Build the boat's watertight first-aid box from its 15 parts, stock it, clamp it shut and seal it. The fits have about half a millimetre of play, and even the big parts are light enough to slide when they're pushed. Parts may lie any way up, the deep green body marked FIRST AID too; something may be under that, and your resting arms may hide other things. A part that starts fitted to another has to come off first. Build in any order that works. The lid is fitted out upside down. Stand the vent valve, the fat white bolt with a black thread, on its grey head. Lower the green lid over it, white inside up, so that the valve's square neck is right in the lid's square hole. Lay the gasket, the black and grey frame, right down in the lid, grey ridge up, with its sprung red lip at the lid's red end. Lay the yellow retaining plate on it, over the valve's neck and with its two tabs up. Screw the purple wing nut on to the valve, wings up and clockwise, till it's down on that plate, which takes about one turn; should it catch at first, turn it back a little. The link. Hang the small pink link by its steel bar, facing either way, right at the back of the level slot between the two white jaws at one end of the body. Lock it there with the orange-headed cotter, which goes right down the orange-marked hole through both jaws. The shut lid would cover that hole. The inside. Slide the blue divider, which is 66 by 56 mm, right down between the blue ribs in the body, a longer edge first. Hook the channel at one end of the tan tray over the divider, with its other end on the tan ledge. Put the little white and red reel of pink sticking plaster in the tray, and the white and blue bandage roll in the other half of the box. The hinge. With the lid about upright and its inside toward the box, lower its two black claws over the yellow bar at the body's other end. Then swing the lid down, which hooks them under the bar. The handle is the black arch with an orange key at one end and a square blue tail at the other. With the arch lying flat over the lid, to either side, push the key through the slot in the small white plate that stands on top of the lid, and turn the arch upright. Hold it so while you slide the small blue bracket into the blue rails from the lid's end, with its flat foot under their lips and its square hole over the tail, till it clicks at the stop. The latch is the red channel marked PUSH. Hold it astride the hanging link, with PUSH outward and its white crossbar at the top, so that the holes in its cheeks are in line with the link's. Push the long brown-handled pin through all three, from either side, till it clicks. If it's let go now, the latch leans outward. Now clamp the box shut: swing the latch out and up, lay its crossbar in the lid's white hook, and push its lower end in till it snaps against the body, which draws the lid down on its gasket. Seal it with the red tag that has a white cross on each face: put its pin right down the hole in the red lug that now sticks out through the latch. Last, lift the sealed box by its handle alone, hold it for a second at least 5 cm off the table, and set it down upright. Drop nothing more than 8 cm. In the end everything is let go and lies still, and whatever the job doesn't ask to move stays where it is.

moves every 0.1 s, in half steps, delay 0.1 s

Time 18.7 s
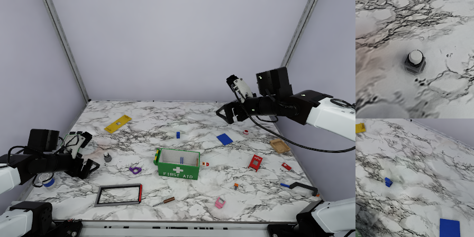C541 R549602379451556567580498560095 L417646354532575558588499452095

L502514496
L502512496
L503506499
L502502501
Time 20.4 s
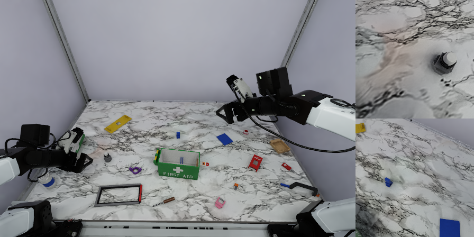C541 R549602379451556567580498560095 L408645357525577559594496466095

L428490525486468506500
L432488525488470506500
L428492530488466507500
L425496531489464508500
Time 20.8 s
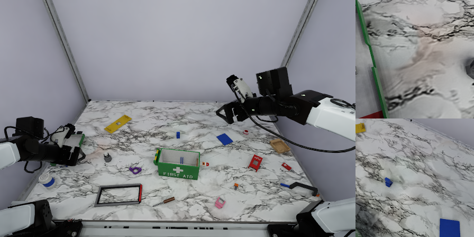C541 R549602379451556567580498560095 L398646360516582556598495479095

L430496531490466506500
L432502532492468507500
L439500531497472507500
L442500532498474508500
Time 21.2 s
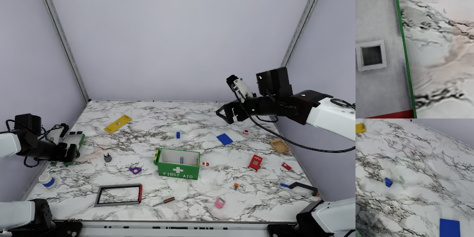C541 R549602379451556567580498560095 L390649362508586550600495493095

L447496532501476507500
L457490530503480508500
L466490530505486507500
L473490529505488507500
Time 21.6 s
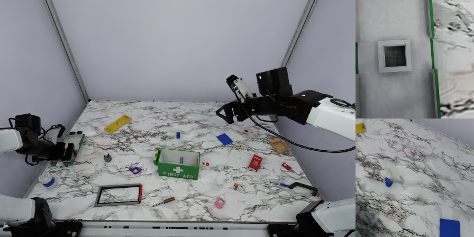C541 R549602379451556567580498560095 L384652364502588547600496502095

L475492528505490507500
L478494527505490507500
L479494525505492507500
L480496524504492506500
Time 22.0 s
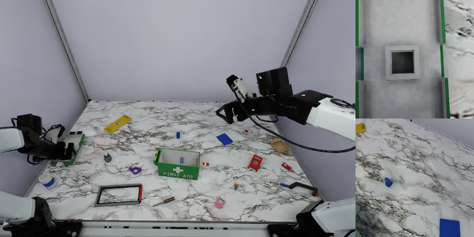C541 R549602379451556567580498560095 L383654366500588548600497505095

L483494521505494504500
L485492517503494504500
L486488515505494504500
L488486512503494504500
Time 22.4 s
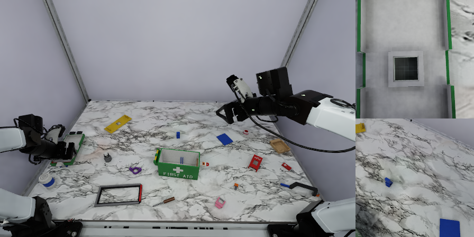C541 R549602379451556567580498560095 L382655367500588548600498505095

L488486512503494504500
L489486510503494504500
L490486511503494504500
L491488509
